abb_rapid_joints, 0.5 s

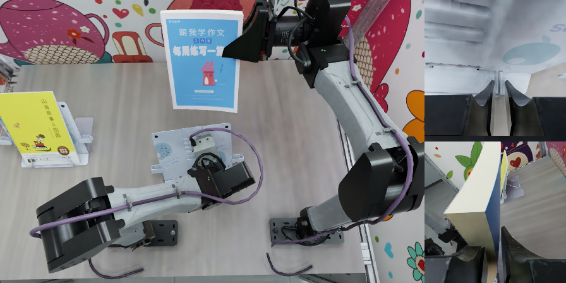R joints 9 94 80 14 -79 25, 351 -2 357, 3 100 0, 90 -2 -44, 14. L joints -67 81 36 -28 -32 -80, 158 17 30, 58 -2 -81, 24 -95 19, 12. Camera -23 28 810, 35 0 -94, -2 -100 -1
T_ROB_R: MoveAbsJ [9.4,94.3,79.9,13.6,-79.1,25.2], vmax, fine, tool0;
T_ROB_R: g_MoveTo 14.0;
T_ROB_L: MoveAbsJ [-66.7,81.3,36.5,-28.4,-32.0,-79.7], vmax, fine, tool0;
T_ROB_L: g_MoveTo 12.3;

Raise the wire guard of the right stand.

T_ROB_R: MoveAbsJ [9.4,94.5,79.8,13.6,-78.9,24.8], vmax, fine, tool0;
T_ROB_R: g_MoveTo 0.0;
T_ROB_L: MoveAbsJ [-65.6,82.9,35.9,-26.4,-32.0,-79.4], vmax, fine, tool0;
T_ROB_L: g_MoveTo 12.1;
